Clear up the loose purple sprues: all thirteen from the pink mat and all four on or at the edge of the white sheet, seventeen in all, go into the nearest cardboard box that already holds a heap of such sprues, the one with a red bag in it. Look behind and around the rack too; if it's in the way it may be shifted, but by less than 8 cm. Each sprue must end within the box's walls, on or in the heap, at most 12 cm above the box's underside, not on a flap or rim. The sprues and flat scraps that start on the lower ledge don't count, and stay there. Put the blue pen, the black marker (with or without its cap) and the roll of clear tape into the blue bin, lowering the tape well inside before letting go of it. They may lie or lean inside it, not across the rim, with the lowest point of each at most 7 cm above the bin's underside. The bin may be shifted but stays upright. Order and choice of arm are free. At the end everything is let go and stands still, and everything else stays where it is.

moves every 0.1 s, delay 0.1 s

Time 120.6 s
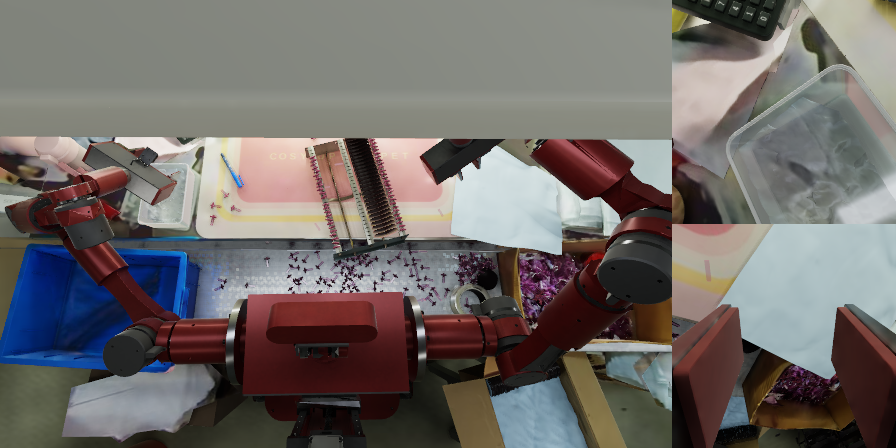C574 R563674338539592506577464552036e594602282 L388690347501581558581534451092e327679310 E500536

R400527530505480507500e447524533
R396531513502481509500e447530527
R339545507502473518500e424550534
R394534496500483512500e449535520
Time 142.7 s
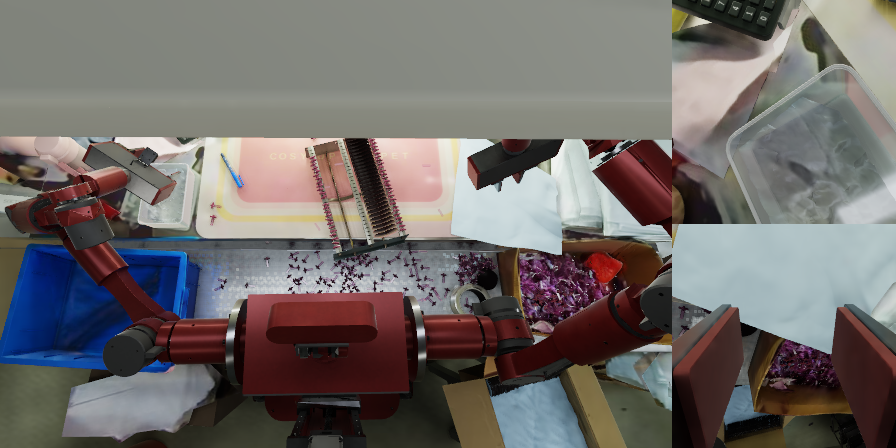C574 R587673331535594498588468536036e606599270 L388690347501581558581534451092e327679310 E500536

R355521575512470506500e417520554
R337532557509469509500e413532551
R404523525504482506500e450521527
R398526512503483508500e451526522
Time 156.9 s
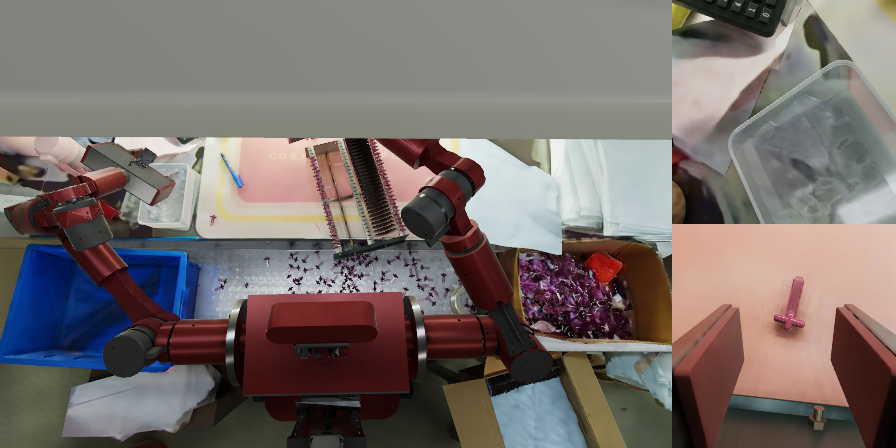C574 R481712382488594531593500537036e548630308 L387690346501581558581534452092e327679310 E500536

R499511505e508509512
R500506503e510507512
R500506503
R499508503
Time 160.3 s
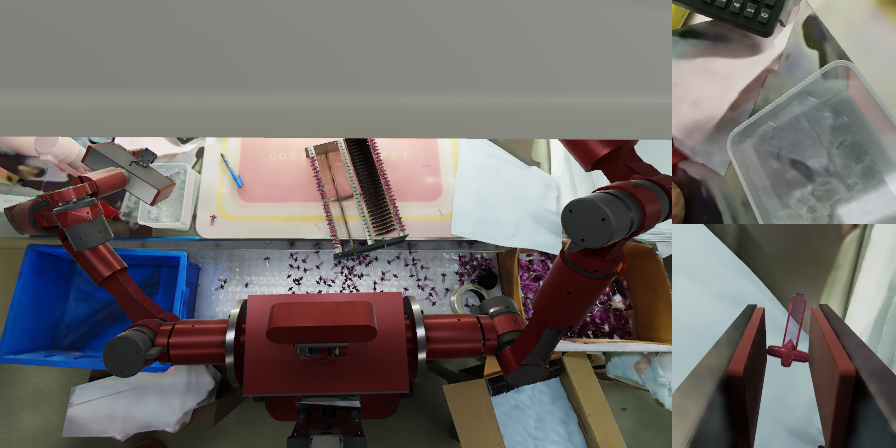C574 R615684363552585509585448508017e602604287 L387690346501581558581534452092e327679310 E500536

R573501423487512499490e542497461
R594510381479515501490e560501442
R581518374478515505490e561508439
R551522393481510507490e549512449
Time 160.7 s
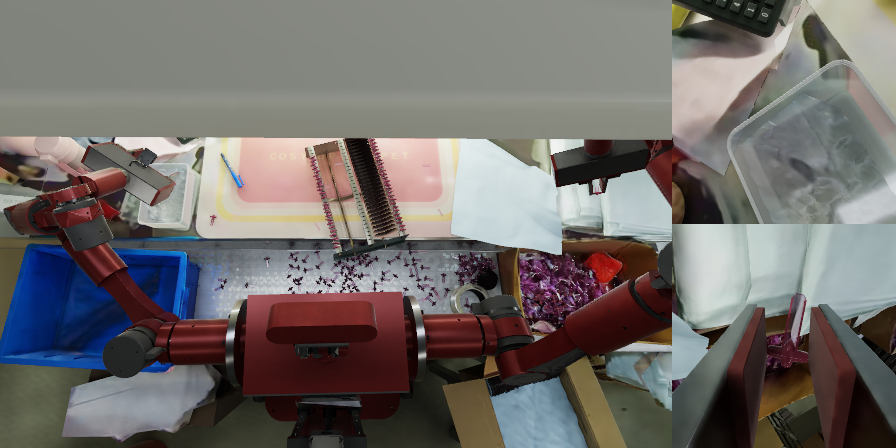C574 R659687314550581470586448504017e628603265 L387690346501581558581534452092e327679310 E500536

R529520421486507507490e536513462
R514513455492504505490e521509479
R505505484497501502490e508504492
R501501497
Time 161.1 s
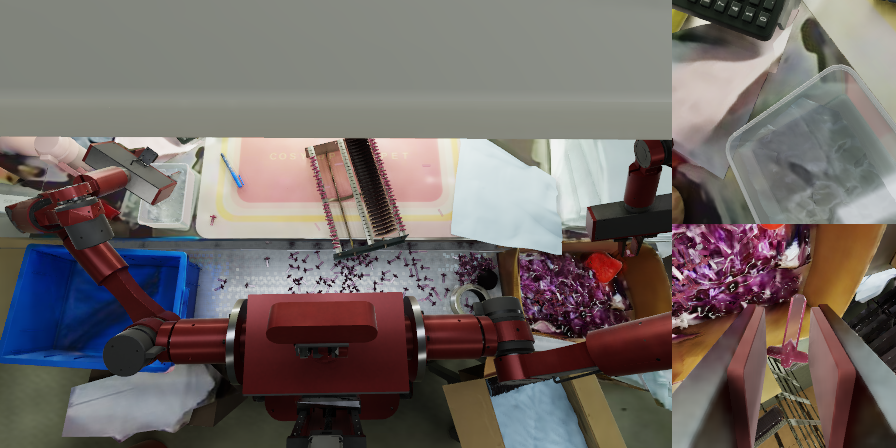C574 R668692291542579455589455505017e641606252 L388690347501581558581534451092e328679310 E500536

hold
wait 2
R505513494501501501490e509505495
R515546478503502504490e530519482
R517581463505501508490e550536469
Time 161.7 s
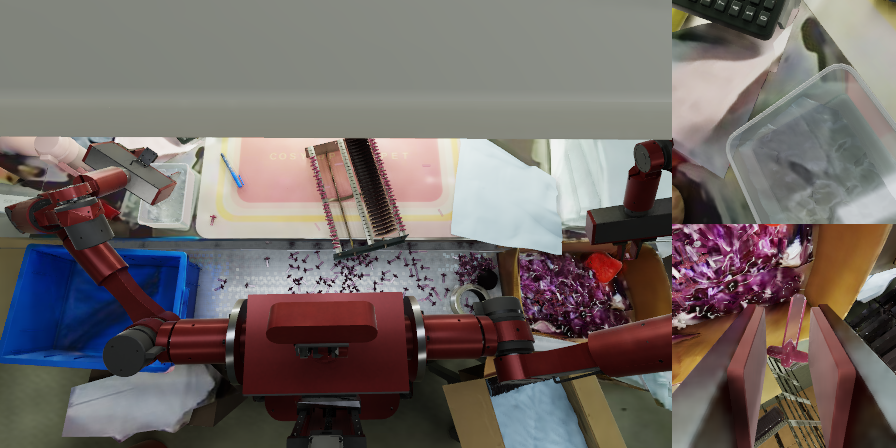C574 R670698289541580456590456504017e645609250 L388690347501581558581534452092e327679310 E500536

R504600458506500512490e557548464
R487594464507499513490e550550468
R483563478505498510490e532536479
R491525492502499505490e513516492
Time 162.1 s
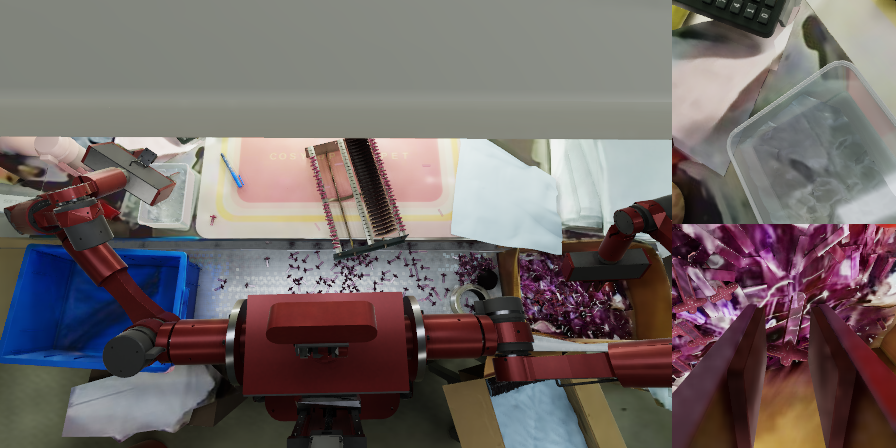C574 R670738272527589463596472502017e665626238 L388690347501581558581534452092e327679310 E500536

R498504499
hold
hold
hold
R500500500500500500520
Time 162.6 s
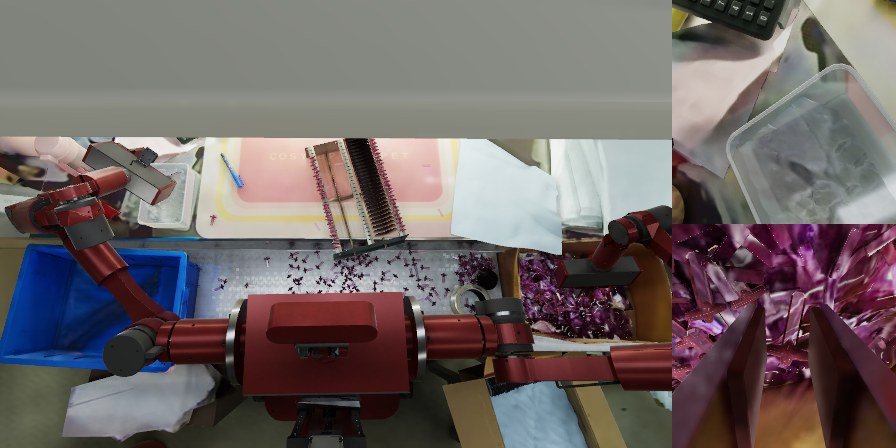C574 R669738271526590464596473502017e667629236 L388690347501581558581534451092e327679310 E500536

R500499500500500500520
R500499500500500500508
hold
hold
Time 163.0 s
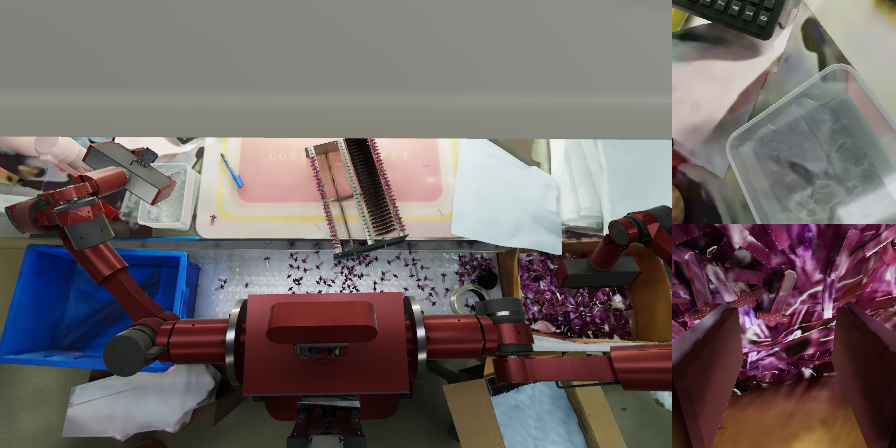C574 R669738272526590464596473502037e667629236 L388690347501581558581534451092e327679310 E500536

hold
hold
L500500500500500500460
L500500500500500500460
L500500500500500500469
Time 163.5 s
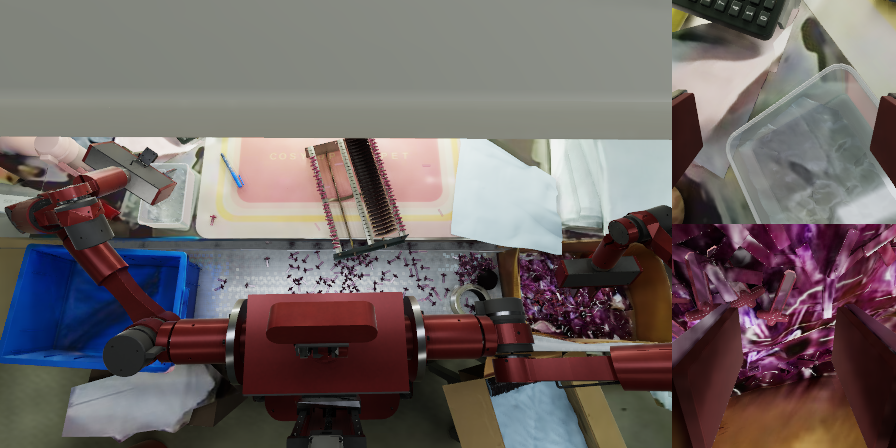C574 R669738272526590464596473502037e667629236 L388690347501581558581534451062e327679310 E500536

L500500500500500500481
L500500500500500500494
hold
hold
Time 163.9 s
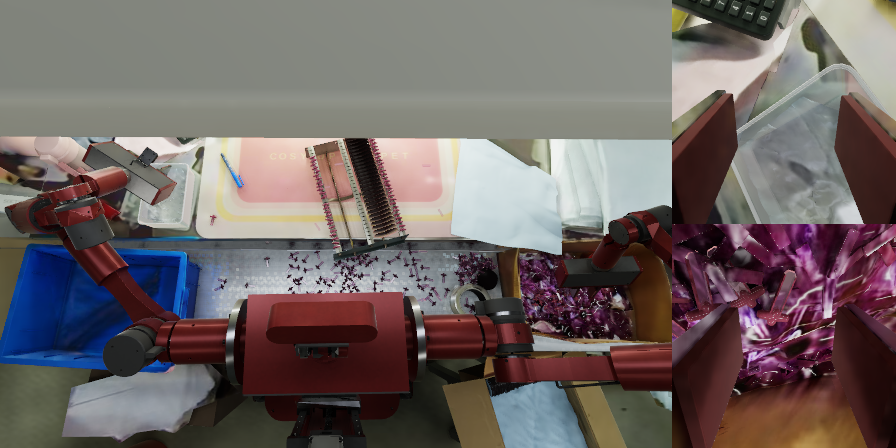C574 R669738272526590464596473502037e667629236 L388690347501581558581534451039e328678310 E500536

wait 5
L505501498499500499500e501496500
L518505493496499498500e503483499
L531510484492497497500e505468497
L537515475488494495500e508456493
L537519468484489494500e509450489
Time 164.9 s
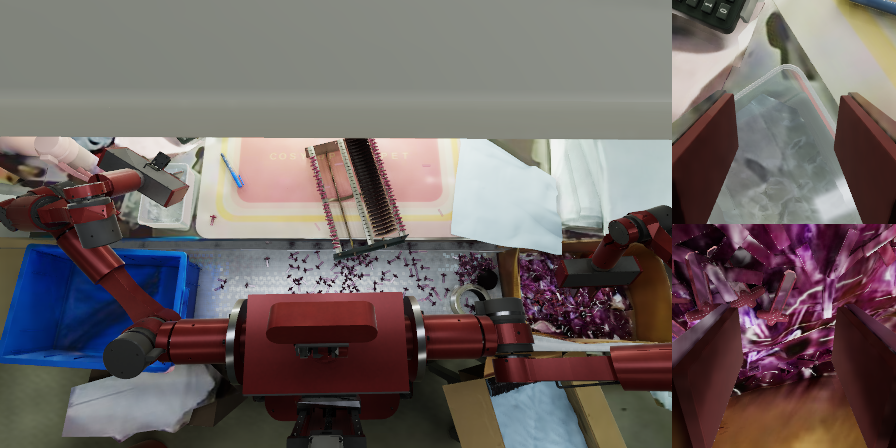C574 R669738272526590464596473502037e667629236 L397694342503586550584525453039e329669309 E500536

L532521462481483494500e511446484
L525519462482479494500e510450481
L518515465484478494500e509457480
L513510472487481495500e507467482
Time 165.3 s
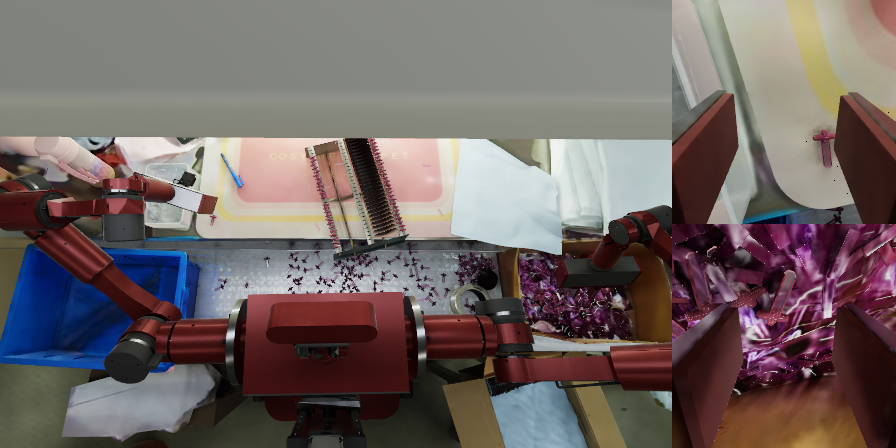C574 R669738272526590464596473502037e667629236 L410703327502597526596505474039e333649303 E500536

L507505483492489498500e505481489
L502502494498496500500e502493496
hold
hold
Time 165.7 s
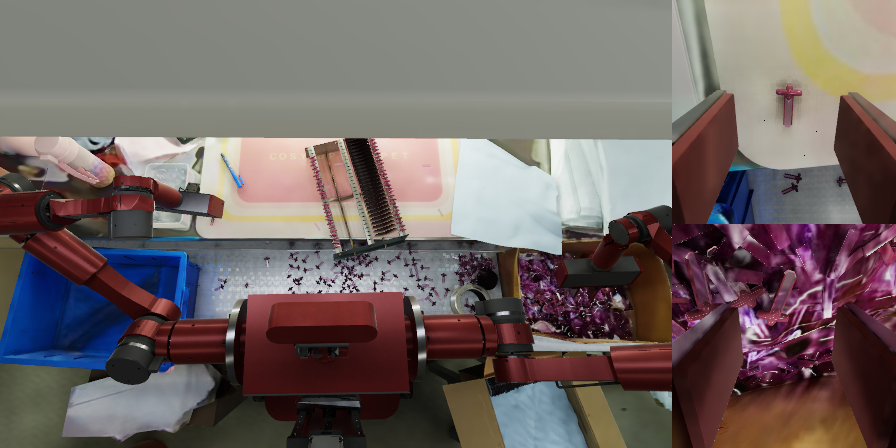C574 R669738272526590464596473502037e667629236 L413705320502599517599500488039e335641299 E500536

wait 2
L501506501
L501511501
L501513502499500499494
L501513502499500499494
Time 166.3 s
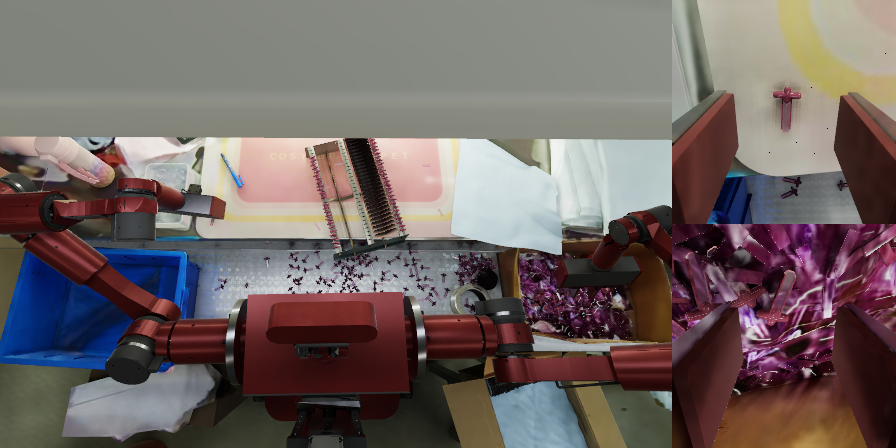C574 R669738272526590464596473502037e667629236 L414708321502599517599500488035e335643300 E500536

L501513502
L501513502
L501513502
L500513502
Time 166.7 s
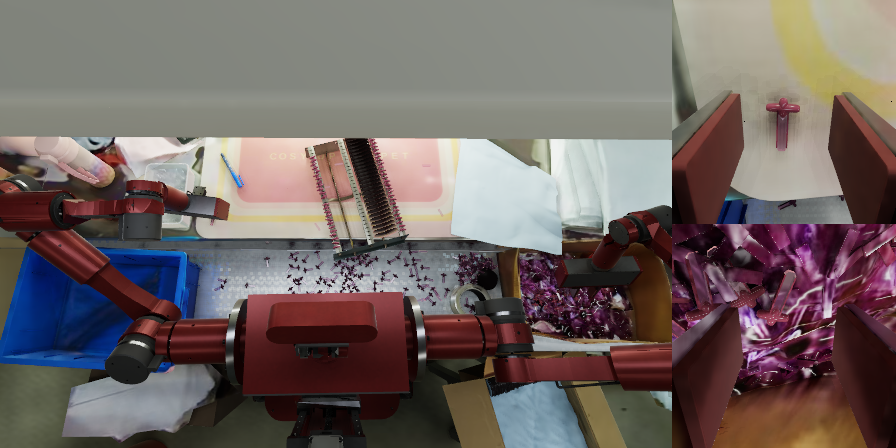C574 R669738272526590464596473502037e667629236 L414713322503599516599499488034e335645302 E500536

L500514502
L500514502
L500509502
L500505501
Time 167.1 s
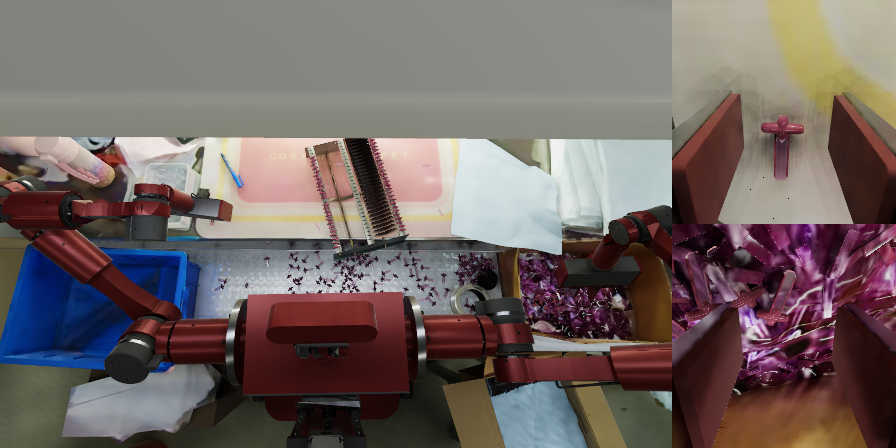C574 R669738272526590464596473502037e667629236 L414719323503599516599499488034e335648304 E500536

L500503500500500500466
L500501500500500500467
L500500500500500500485
L500500500500500500485
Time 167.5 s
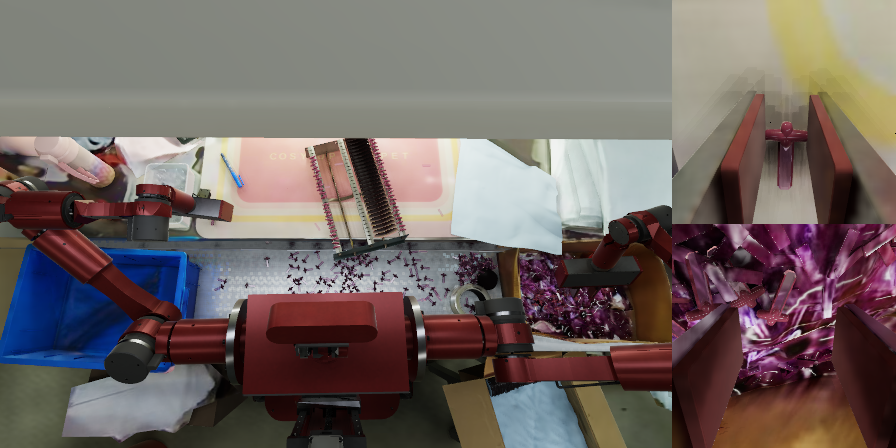C574 R669738272526590464596473502037e667629236 L414720323503599516599499488016e335648304 E500536

L500501500500500500485
L500495499
L500488498
L500489498
L500490498
L500488498
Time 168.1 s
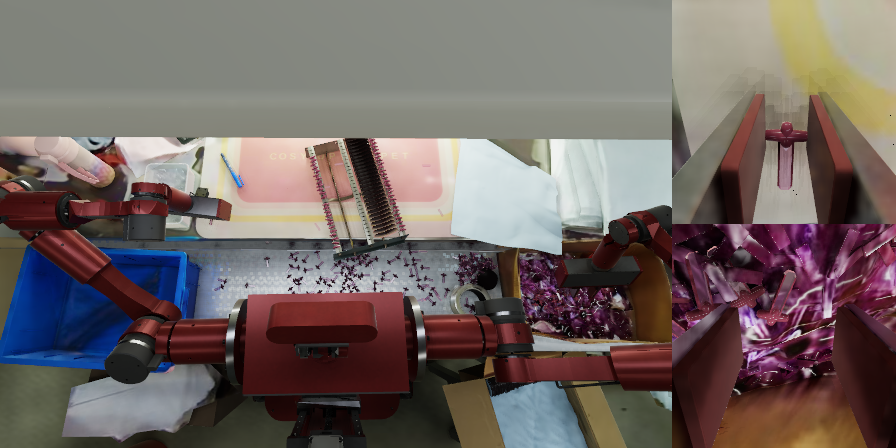C574 R669738272526590464596473502037e667629236 L414716322503599516599499488016e335647303 E500536

L500489498
L499489498
L499488498
L500489498
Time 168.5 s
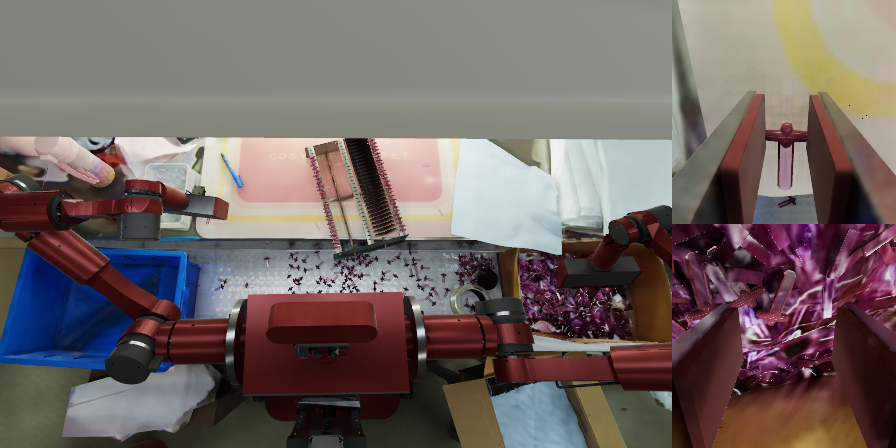C574 R669738272526590464596473502037e667629236 L414710321503599516599499488016e335644301 E500536

L500489498
L500488498
L500490498
L500495499
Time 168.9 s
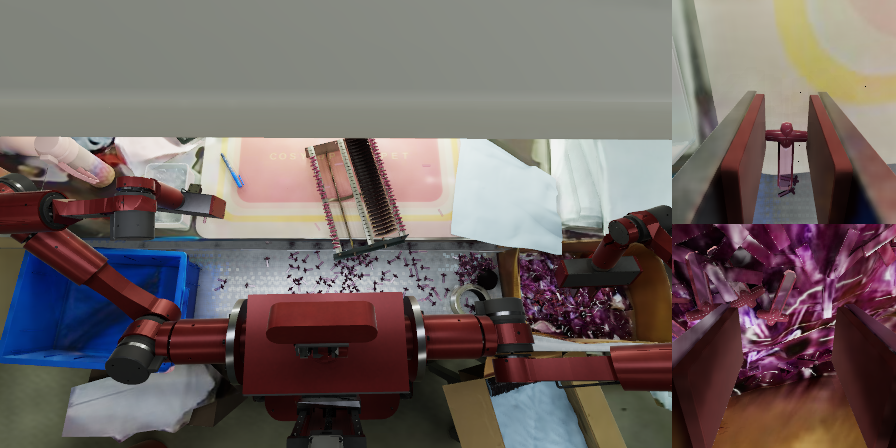C574 R669738272526590464596473502037e667629236 L414706320503599517599499488016e335642299 E500536

hold
hold
hold
L507500500500498500490e507495502
L525500501498493500490e525481507
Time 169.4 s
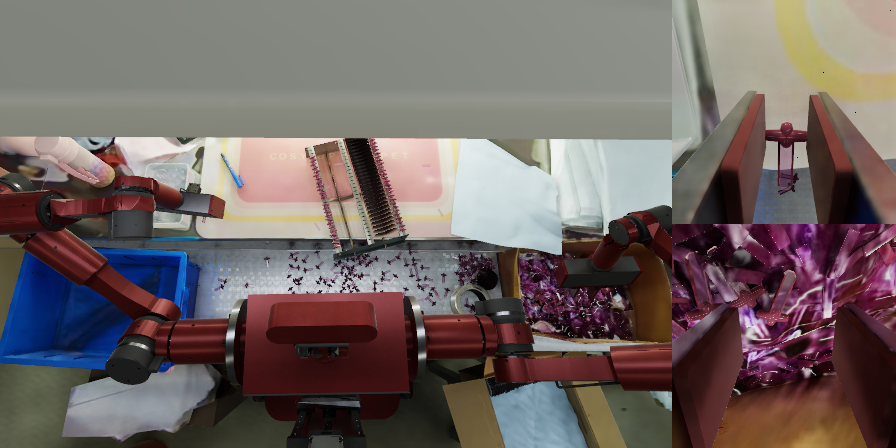C574 R669738272526590464596473502037e667629236 L415705320502599517599499489016e340638300 E500536

L545502501496486500490e549465510
L560506501497480501490e569456508
L566512502499477502490e583455503
L563517505501475502490e587460495
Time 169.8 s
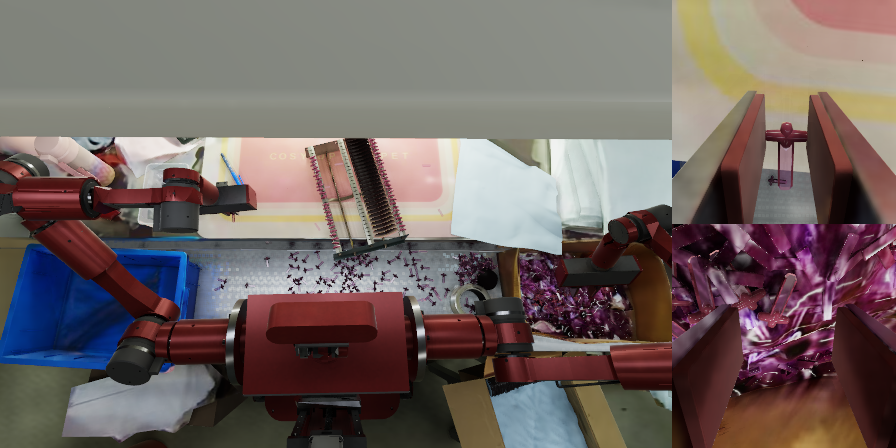C574 R669738272526590464596473502037e667629236 L435707321499599513599499514016e359627302 E500536

L555519507503476502490e582469490
L542518508504480502490e567480488
L525512506503488501490e541490492
L508505503501496501490e515497496
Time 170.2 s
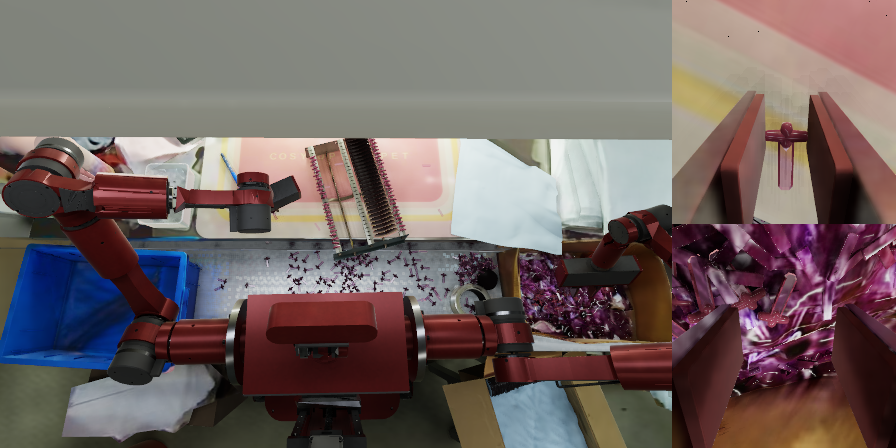C574 R669738272526590464596473502037e667629236 L456714325493599515589500545016e389615300 E500536

hold
hold
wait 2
L500504500
L500509499
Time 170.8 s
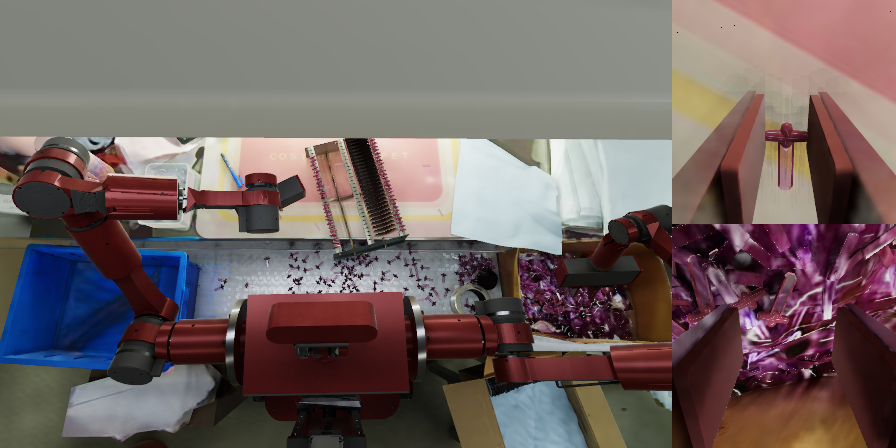C574 R669738272526590464596473502037e667629236 L457715325492598515588500547016e392614299 E500536

L500506499
L500505500
L500508500500499499490
L500507500
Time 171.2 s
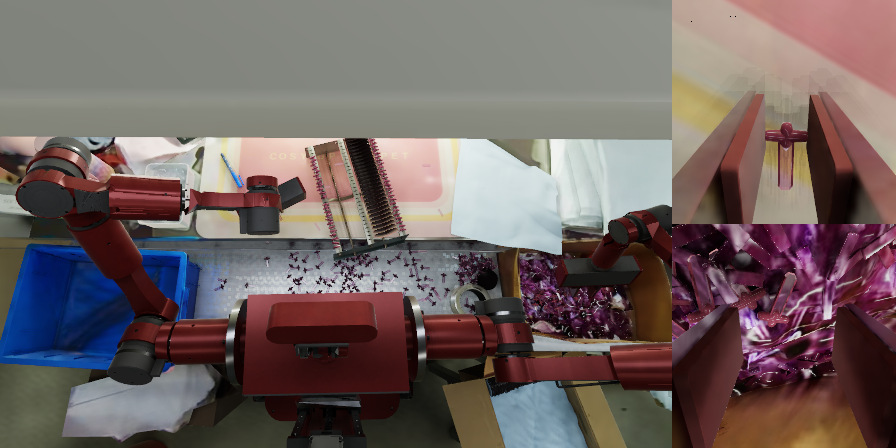C574 R669738272526590464596473502037e667629236 L457718325492599515588500548016e393614300 E500536

L500503500500500500518
L500501500500500500518
L500500500500500500507
hold
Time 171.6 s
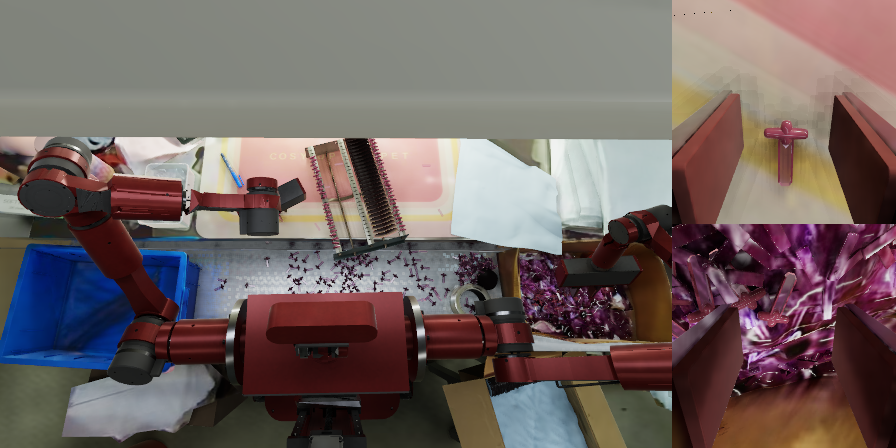C574 R669738272526590464596473502037e667629236 L457719325492599515588499548034e393614300 E500536

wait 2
L501494499
L501488498
L501489499
L501489499
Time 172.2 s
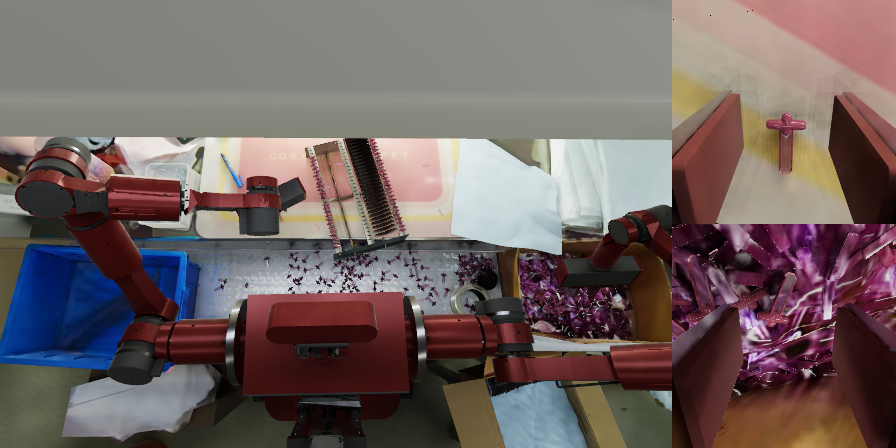C574 R669738272526590464596473502037e667629236 L458716325492599515588500548034e393614299 E500536

L501488498
L501489498
L500495499
hold
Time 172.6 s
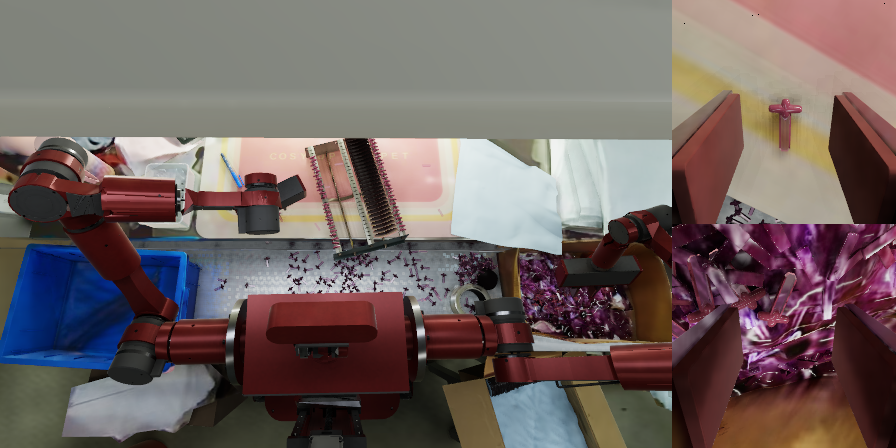C574 R669738272526590464596473502037e667629236 L458712324492599515588499548034e392613298 E500536

hold
hold
L475493513504501505500e490496493
L411473539512502519500e465486475
L347448549517500532500e439481455
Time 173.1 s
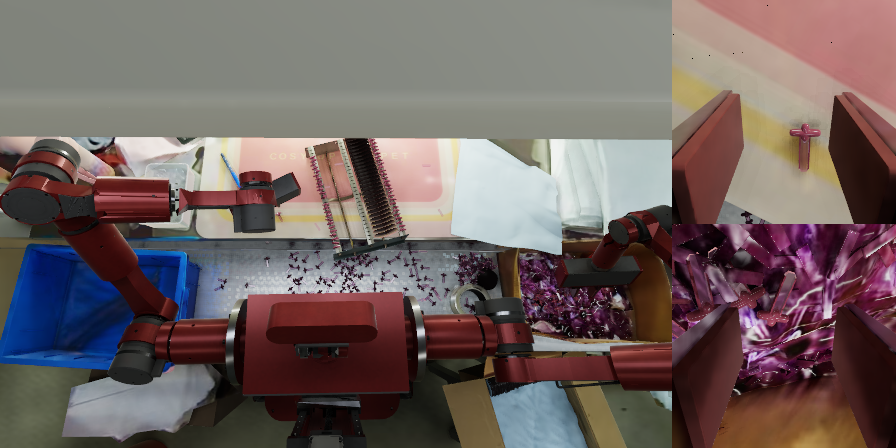C574 R669738271526590464596473502037e667629236 L441707331480595523589508546034e385611293 E500536

L400463526511499520500e458489469
L400460509507497520500e456494467
L365448499505497529500e443496455
L400460491502496520500e455500463
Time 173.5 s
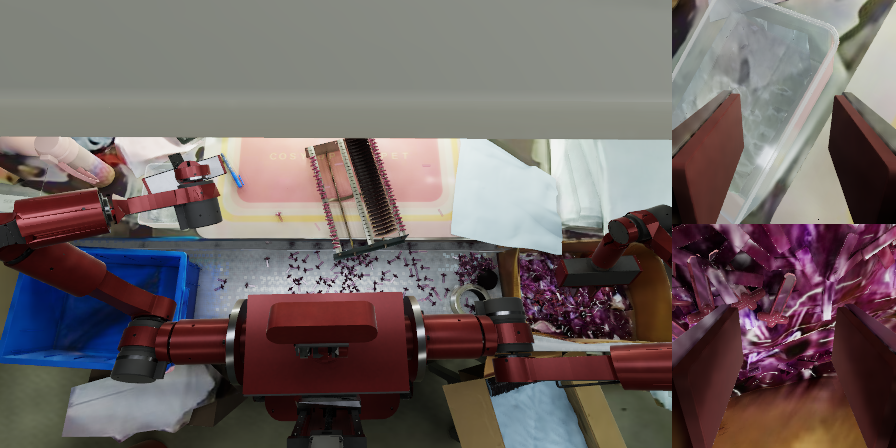C574 R669738272526590464596473502037e667629236 L393690337448579533581533549034e369606280 E500536

L464486494501498506500e482501485
L494497499
hold
hold
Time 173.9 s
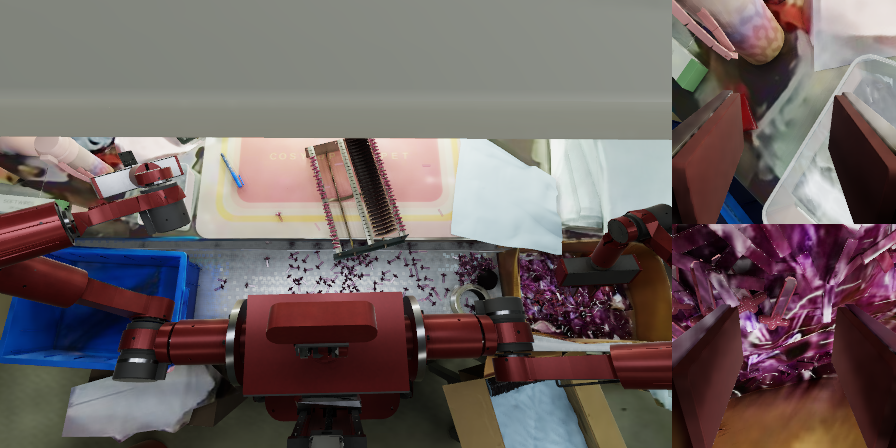C574 R669738272526590464596473502037e666627237 L375683335438572532575541552034e359606271 E500536

hold
R503492502500501499500e497496500
R509469510501506495500e488486499
R512439518503511491500e475474497
R508411521505514489500e462465493
R495388520507517489500e451460489
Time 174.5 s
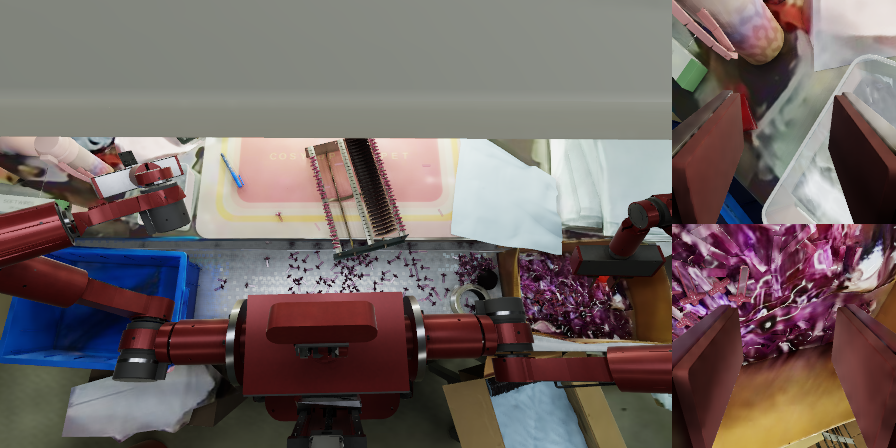C574 R673719278530588463593464490037e659621235 L375683335438572532575541552034e359606271 E500536

R476374515509517490500e441459486
R456368507511515492500e432461482
R437373496513511494500e428468479
R423387485512507496500e429476477
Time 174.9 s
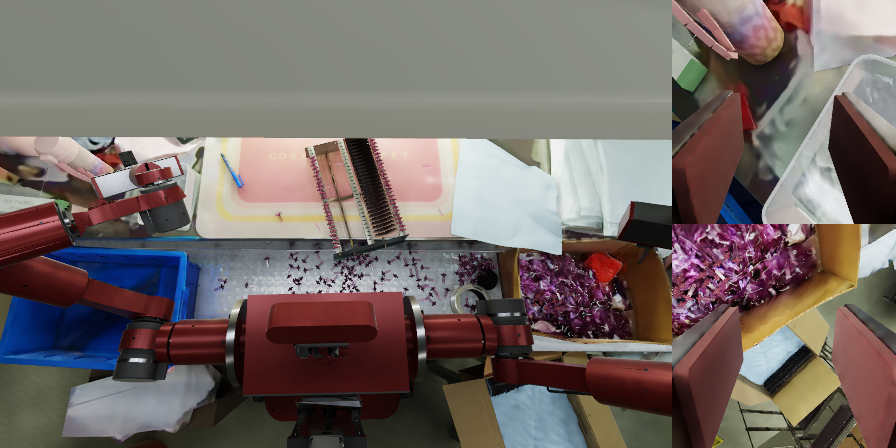C574 R659665282532589469583457463037e634605228 L375683335438572532575541552034e359606271 E500536

R419406477511504497500e433484480
R424429474509501498500e442491482
R440452476506499498500e456496486
R463473485504499499500e474499492
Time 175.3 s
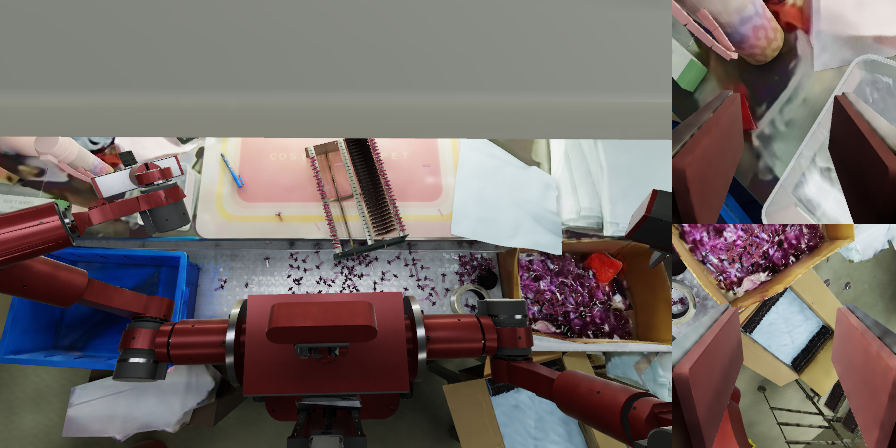C574 R624626270535592482579461453037e608598219 L375683335438572532575541552034e359606271 E500536

R486491494e490500497
R498499499
hold
hold
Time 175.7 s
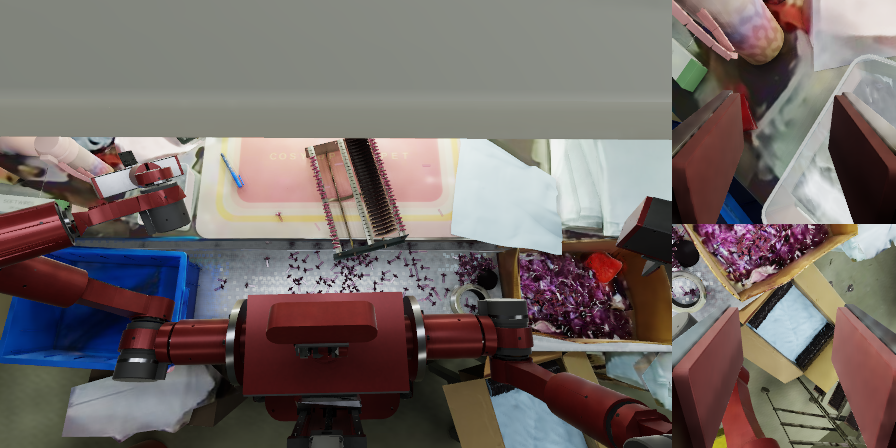C574 R620624269535592484579462453037e602598218 L375683335438572532575541552034e359606271 E500536

hold
R496499507500499498500e496498505
R486497528501495495500e487494518
R470497555502490491500e476490535
R450502580503484488500e464489552
R428512599503478488500e454493566
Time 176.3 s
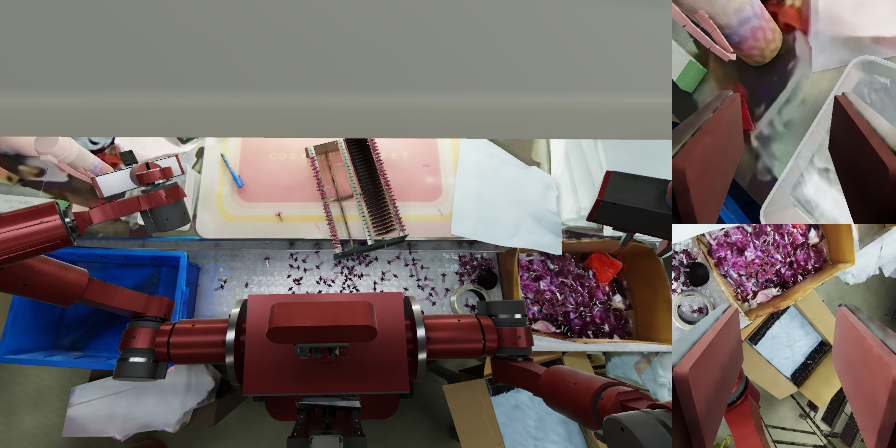C574 R607623290547588492580454463037e592595232 L376683335439572532575541552034e359606272 E500536

R406529608502473491500e447500577
R384552608500470495500e442511583
R365576596497467501500e438524584
R419551549497481502500e464518547
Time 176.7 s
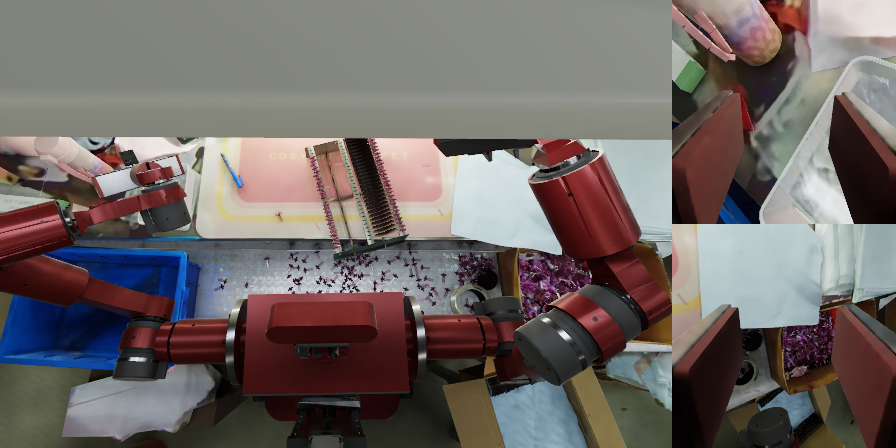C574 R557644335551584517586448500037e570599262 L376683335439572532575541552034e359606272 E500536

R411561533495481505500e463525545
R362595533491473512500e447542561
R411565514493483508500e464530538
R414564496492485510500e469532531
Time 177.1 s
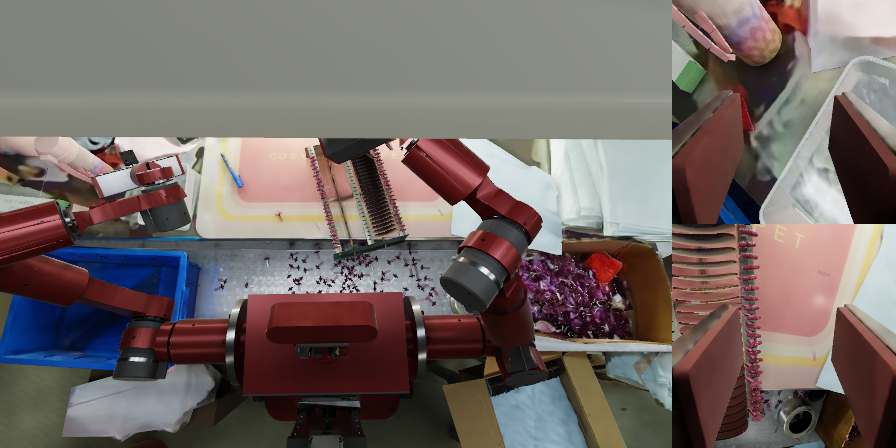C574 R516672344536591521586459529036e550613283 L375683335438572532575541552034e359606272 E500536

R377587480487481517500e456549538
R375588460484482519500e454554533
R399567454485487517500e464546522
R427546457487491513500e473536513
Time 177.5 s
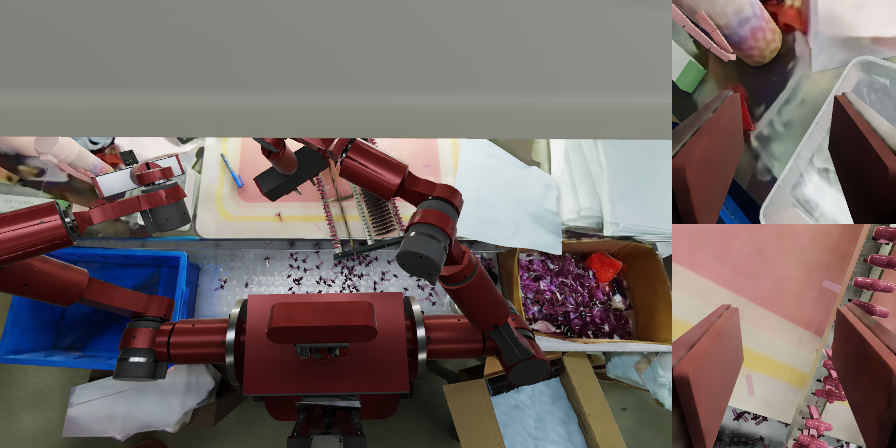C574 R474702333511599509584486553036e537627294 L376683335439572532575541552034e359606272 E500536

R460526472492495507500e485521506
R486509489497498503500e495507502
R498501498
hold
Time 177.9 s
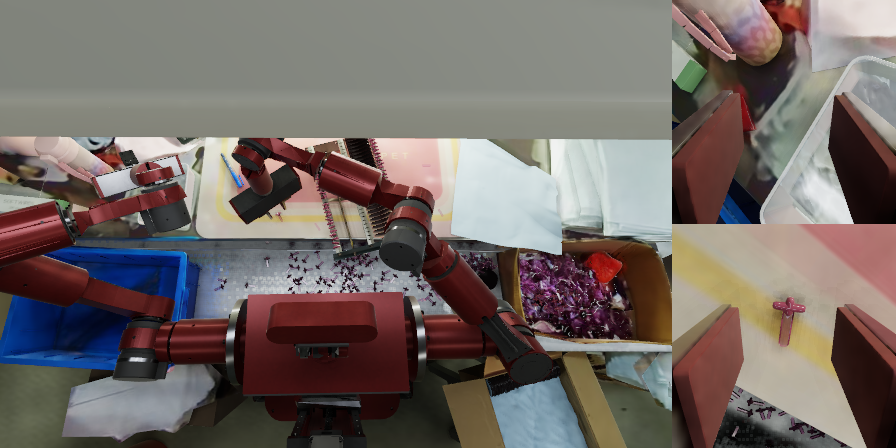C574 R458711323500600500581500559036e531636297 L376683335439572532575541552034e359606271 E500536

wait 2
R501506501
R501511501
R501512501501500499500
R501512501
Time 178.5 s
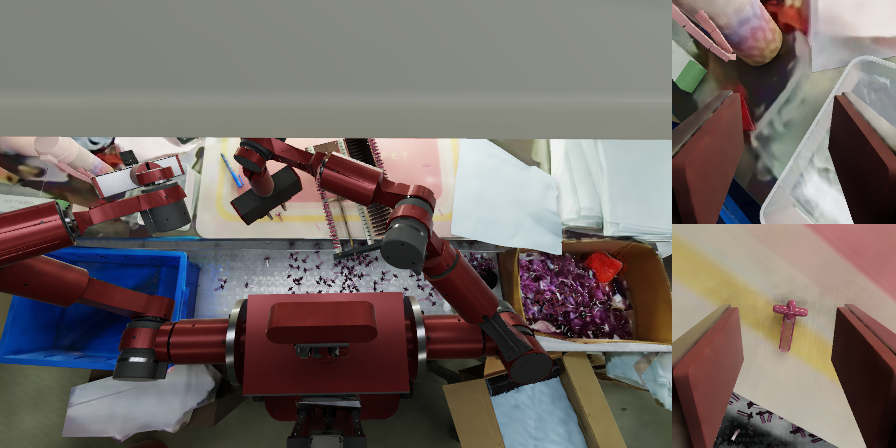C574 R458714323500600500581500559036e531636298 L376683335439572532575541552034e359606271 E500536

R500506501e504507511
R500506500e504508512
R500509500
R501508500
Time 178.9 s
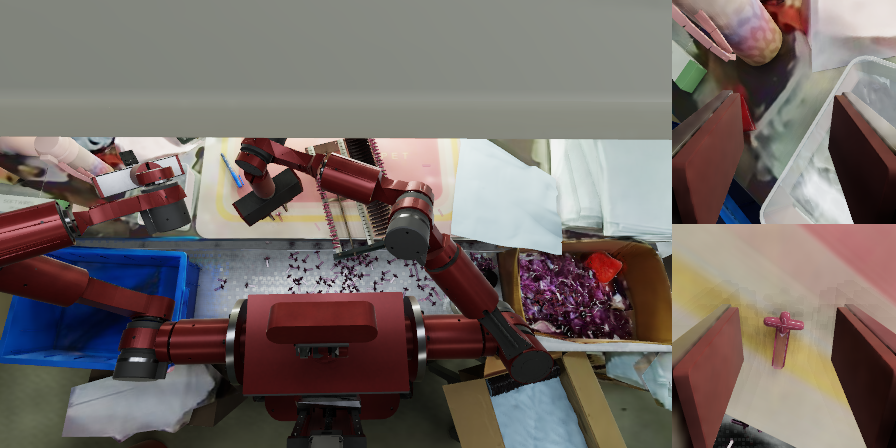C574 R458717323501600501581499559036e532638300 L376683335439572532575541552034e359606271 E500536

R500505500
R500504500
R500503500500501500464
R500501500500500500463
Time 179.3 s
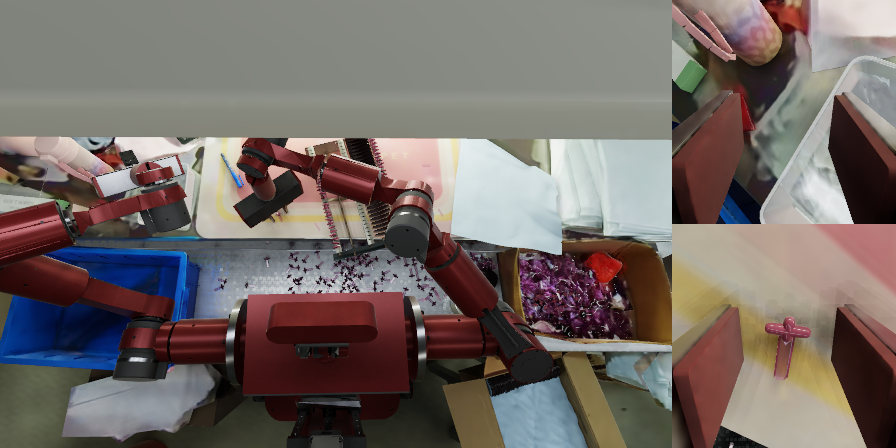C574 R458719323501600501581499559027e532639301 L376683335439572532575541552034e359606271 E500536

R500500500500500500484
R500500500500500500484
R500500500500500500484
R500494500
R500488500
R500489501
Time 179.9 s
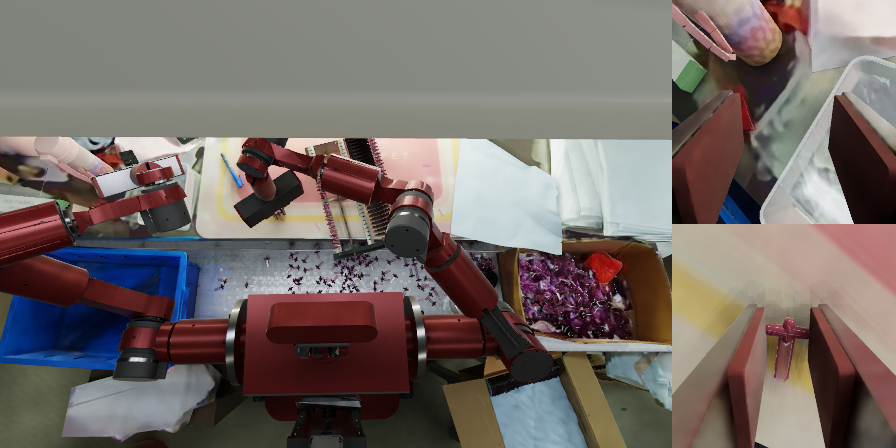C574 R459718323501600501581499558017e532639301 L376683335439572532575541552034e359606271 E500536

R500489500
R500487500
R500489500
R500495500
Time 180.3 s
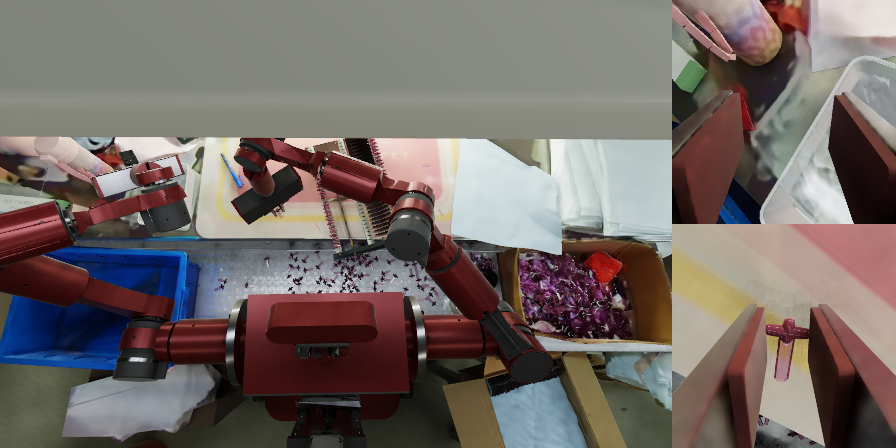C574 R459713324501600501581499558017e532638300 L376683335439572532575541552034e359606271 E500536

hold
hold
hold
R506497504e503497500
R521486514504501497490e512486499
